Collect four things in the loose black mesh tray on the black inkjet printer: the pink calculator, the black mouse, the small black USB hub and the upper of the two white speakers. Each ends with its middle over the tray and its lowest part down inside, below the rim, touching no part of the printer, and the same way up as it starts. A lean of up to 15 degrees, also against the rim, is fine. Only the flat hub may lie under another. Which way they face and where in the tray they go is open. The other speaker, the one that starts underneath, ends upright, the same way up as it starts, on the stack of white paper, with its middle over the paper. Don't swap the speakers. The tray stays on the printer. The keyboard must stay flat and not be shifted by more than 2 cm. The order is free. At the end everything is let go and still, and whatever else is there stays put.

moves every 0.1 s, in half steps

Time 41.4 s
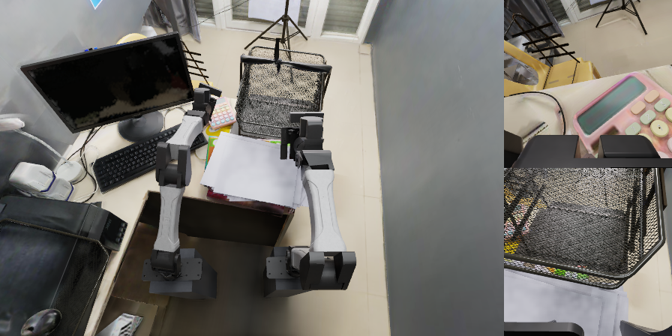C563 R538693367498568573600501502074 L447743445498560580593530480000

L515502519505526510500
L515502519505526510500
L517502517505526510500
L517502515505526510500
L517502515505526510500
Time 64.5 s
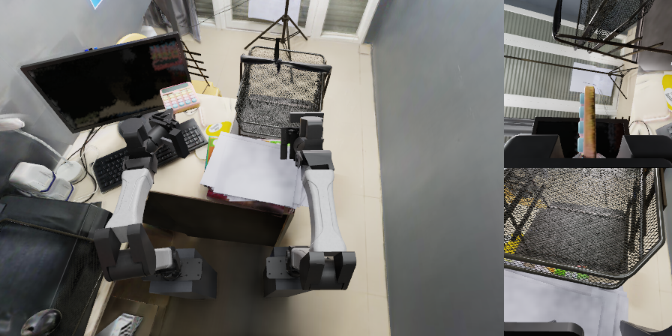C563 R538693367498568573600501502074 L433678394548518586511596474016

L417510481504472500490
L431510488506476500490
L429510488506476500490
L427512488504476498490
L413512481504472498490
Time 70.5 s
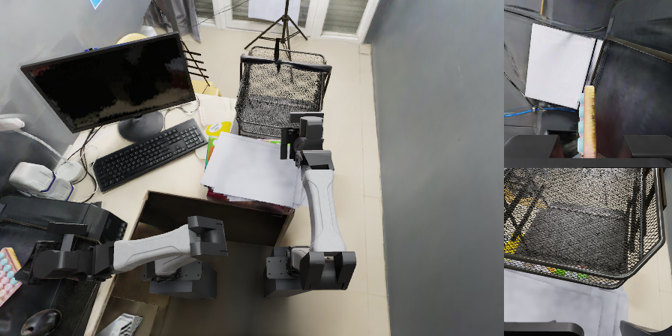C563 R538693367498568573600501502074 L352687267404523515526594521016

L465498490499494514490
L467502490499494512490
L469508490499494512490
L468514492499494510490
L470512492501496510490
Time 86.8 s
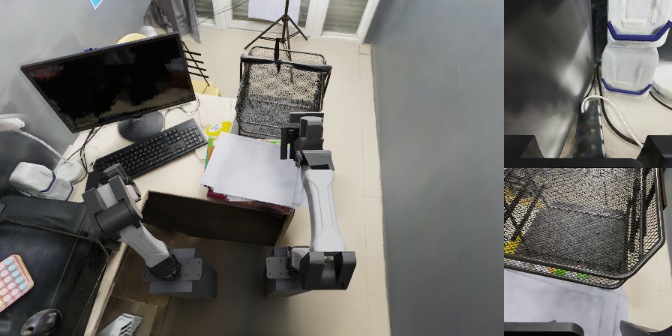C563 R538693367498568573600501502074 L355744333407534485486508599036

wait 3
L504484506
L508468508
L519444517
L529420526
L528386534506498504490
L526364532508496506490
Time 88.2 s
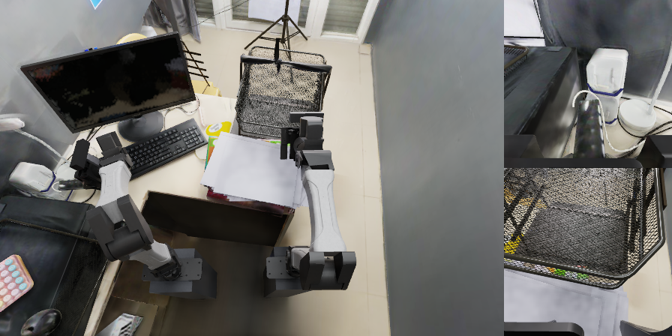C563 R538693367498568573600501502074 L361708343407535487489507599036

L517340477496494500490
L508362434496486500490
L498382396498478500490
L492422373496474500490
L484446369496472502490
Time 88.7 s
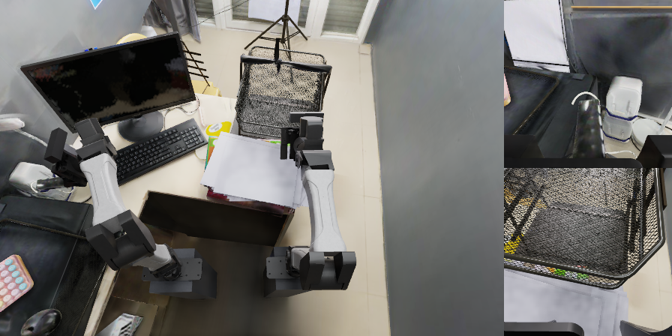C563 R538693367498568573600501502074 L360688332409536478480509598035

L485458385500476502490
L493468421502484504490
L495474424502486502490
L493476419502486502490
L490476405502482502490
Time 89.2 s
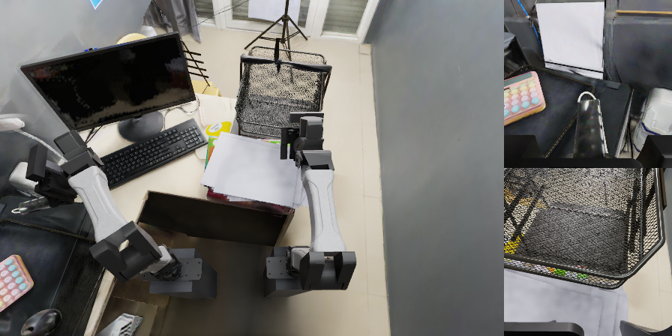C563 R538693367498568573600501502074 L357685315413536465467511594035

L492474427504488504490
L498474434508488504490
L500478432508488504490
L499480418510486505490
L500480434508488504490
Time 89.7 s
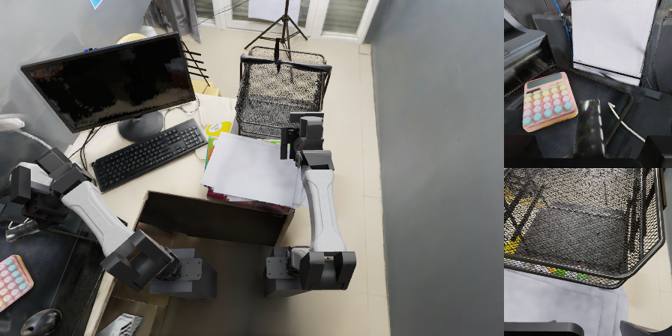C563 R538693367498568573600501502074 L356685299419537454456513589035

L506478438508488506490
L508480436508488506490
L513486423508486506490
L512484435508488506490
L516482441508488508490
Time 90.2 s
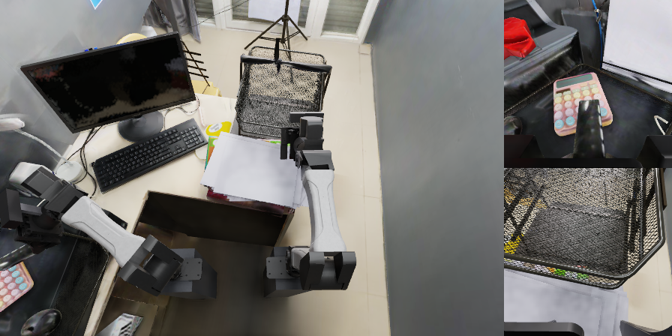C563 R538693367498568573600501502074 L358685284425537446446513583035

L516486439508488508490
L523490423508484506490
L518488439508488506490
L517486443508490508490
L518490441506490508490
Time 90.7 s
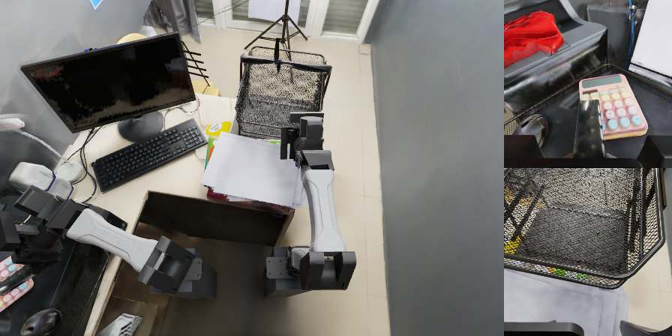C563 R538693367498568573600501502074 L362686271431538438437512577035

L522496429506486508490
L518510441506488508490
L508520464505496510490
L499522486505502510490
L492518496505504510490
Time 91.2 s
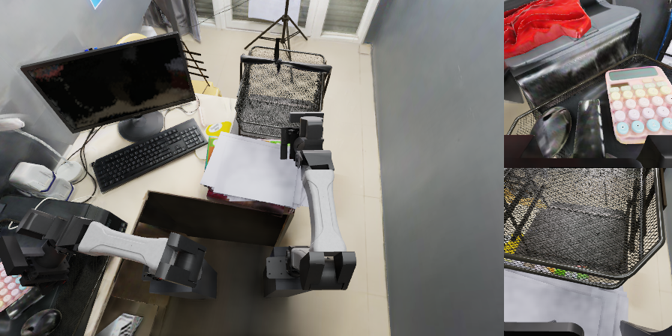C563 R538693367498568573600501502074 L366693260438540432431514571035

L490506501505504514490
L490500503505502516490
L492498504505502514490
L492494504505502514490
L492488504505502514490
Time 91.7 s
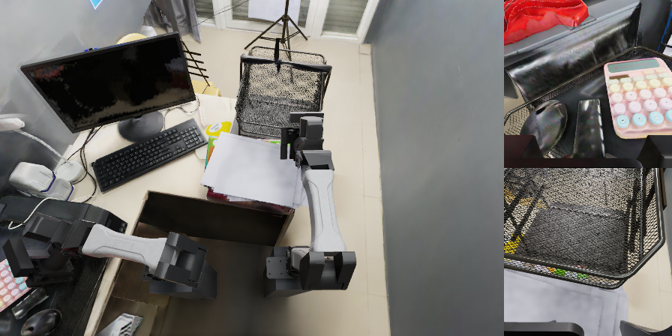C563 R538693367498568573600501502074 L366698260437540433432513572035

L492490502505502514490
L494494502503502512490
L496500502503500512490
L498498502504500508490
L500496502504502506490
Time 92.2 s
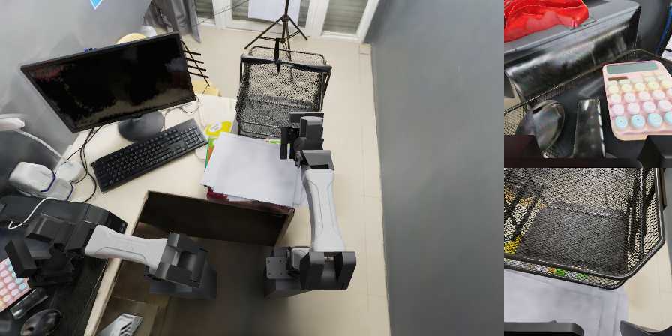C563 R538693367498568573600501502074 L365699260436538433431511572035

L500496502
L500494502
L502494502
L502494502
L502494502
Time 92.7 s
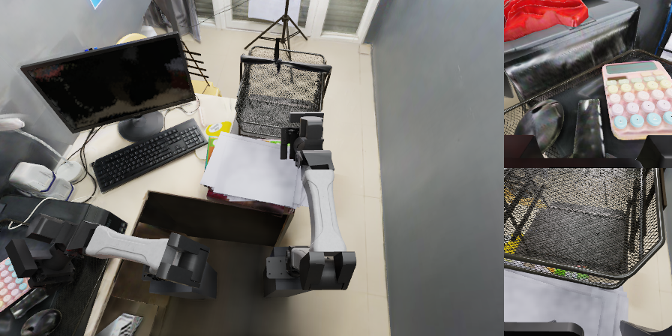C563 R538693367498568573600501502074 L365699261435538434432509572035

L500494500
L500496498
L500496498
L500496500
L498496500
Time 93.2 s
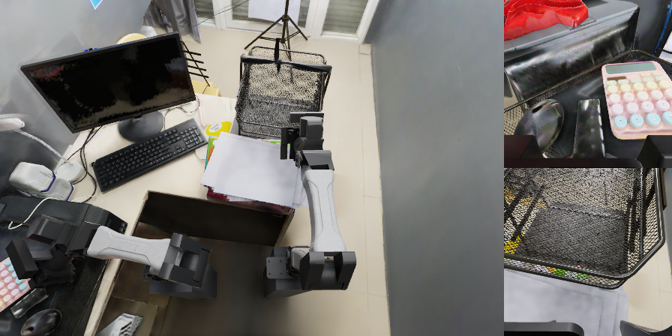C563 R538693367498568573600501502074 L365699261435538435432508573035

hold
hold
L498496500498498502517
L498496500498498502517
L498496500498498502517
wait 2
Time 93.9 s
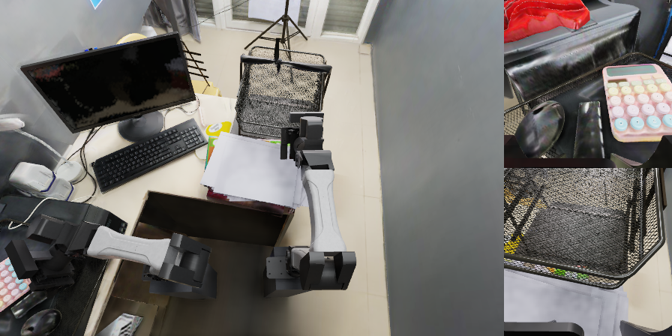C563 R538693367498568573600501502074 L365698260435537434431508572052

hold
hold
hold
hold
hold
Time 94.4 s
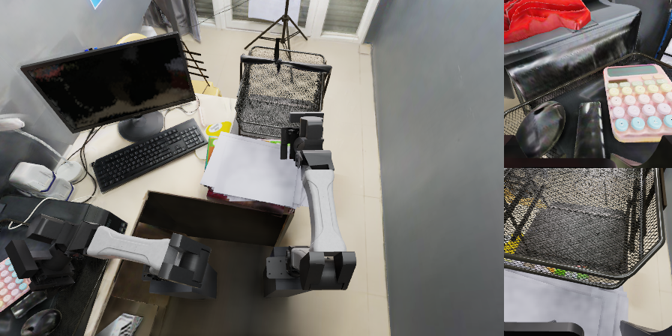C563 R538693367498568573600501502074 L365698260435537433431508572052

hold
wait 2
L502478500
L502454500
L502424504502502498500
L502406508
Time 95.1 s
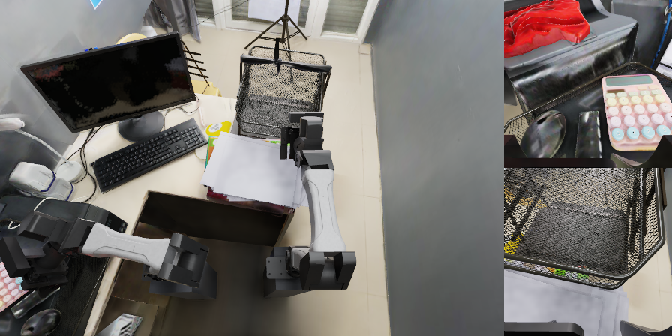C563 R538693367498568573600501502074 L363689261434536434431507572052

L502436536503508490500
L502474562503514482500
L506506572503516476500
L508520573503514476506
L508514571503512480506
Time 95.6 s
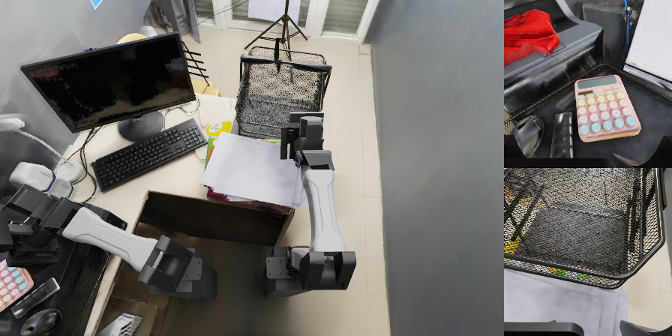C563 R538693367498568573600501502074 L360683275429542443441510580055

L504510574505514482505
L505506546505508488500
L505506546505506488500
L505506556505510486500
L495506578507516484500
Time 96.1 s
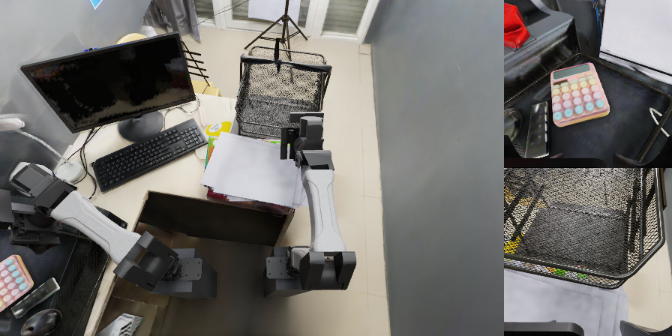C563 R538693367498568573600501502074 L359683289428548451450513586058

L499506556507512488500
L501510556507510486506
L502508564509512485506
L495508584509518483500
L500512564509514485500
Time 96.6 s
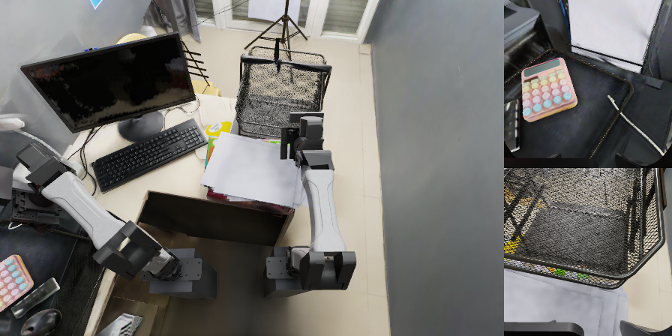C563 R538693367498568573600501502074 L356684303427554459459514590063

L502514560509514483500
L502510566509516483500
L495508584509518481500
L500510566509516485500
L502514564507514482506
